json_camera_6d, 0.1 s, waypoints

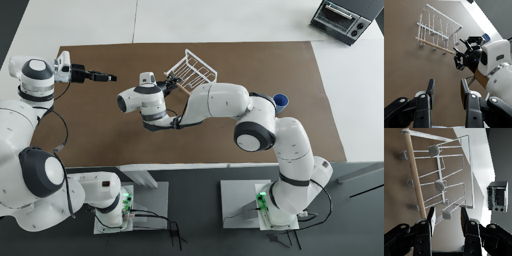R -75 -221 1101, 56 -37 74, 46 -60 -65, 39. L -345 -218 974, 82 -1 57, 54 32 -78, 39. Camera 1074, -1 -41 -91
{"right": {"position": [-0.075, -0.221, 1.101], "rotation": [-0.689, -0.706, 0.164, 0.460, -0.601, -0.653], "gripper": 0.039}, "left": {"position": [-0.345, -0.218, 0.974], "rotation": [0.175, -0.948, -0.265, 0.542, 0.318, -0.778], "gripper": 0.039}}

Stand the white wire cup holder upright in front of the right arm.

{"right": {"position": [-0.085, -0.217, 1.139], "rotation": [-0.742, -0.640, 0.198, 0.372, -0.639, -0.673], "gripper": 0.039}, "left": {"position": [-0.380, -0.195, 0.940], "rotation": [0.272, -0.896, -0.350, 0.545, 0.443, -0.712], "gripper": 0.039}}
